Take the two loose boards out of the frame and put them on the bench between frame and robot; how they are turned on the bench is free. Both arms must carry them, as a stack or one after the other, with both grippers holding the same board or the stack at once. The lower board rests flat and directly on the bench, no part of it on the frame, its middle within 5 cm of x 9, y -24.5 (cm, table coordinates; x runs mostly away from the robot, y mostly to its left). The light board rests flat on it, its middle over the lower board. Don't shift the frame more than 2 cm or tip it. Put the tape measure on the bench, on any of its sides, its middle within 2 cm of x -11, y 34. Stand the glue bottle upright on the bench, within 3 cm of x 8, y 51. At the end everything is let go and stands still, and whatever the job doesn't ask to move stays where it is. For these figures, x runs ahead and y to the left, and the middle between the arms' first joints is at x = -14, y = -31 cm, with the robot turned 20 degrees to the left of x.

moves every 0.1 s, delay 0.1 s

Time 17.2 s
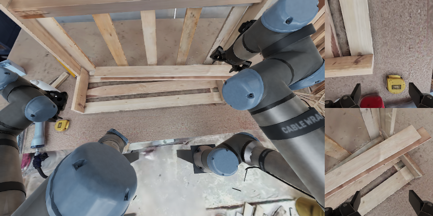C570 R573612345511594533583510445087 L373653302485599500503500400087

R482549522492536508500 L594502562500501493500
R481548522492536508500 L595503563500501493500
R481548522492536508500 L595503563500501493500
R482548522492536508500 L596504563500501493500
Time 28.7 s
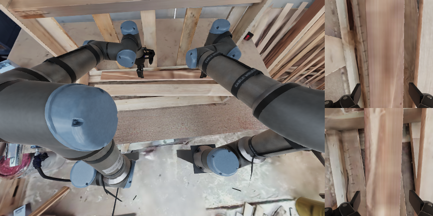C570 R571662374507600500499500400088 L471669375506600500499500400087

R502526500 L502527500
R503528500 L501528500
R502522500500500499492 L501521500500499499492
R502515500500500499492 L501514500500499499492
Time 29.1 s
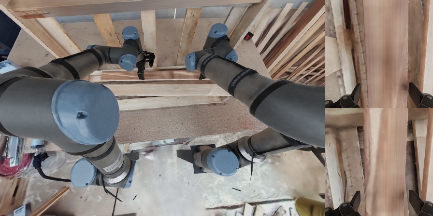C570 R571668375507600500499500400088 L471675375507600500499500400087

R501508499500500499492 L500507500500499500492
R501502499 L500501500
R500500499500500500460 L500499501500500500460
R500498499500500500460 L500497501500500500460
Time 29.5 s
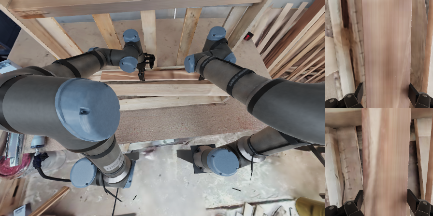C570 R571670375507600500499500400080 L472677375507600500500500400079

R500498499500500500460 L500497501500500500460
R500498499500500500460 L500497500500500500460
R499499500500500500460 L500498501500500500460
R499499500500499500460 L500498501500500500460
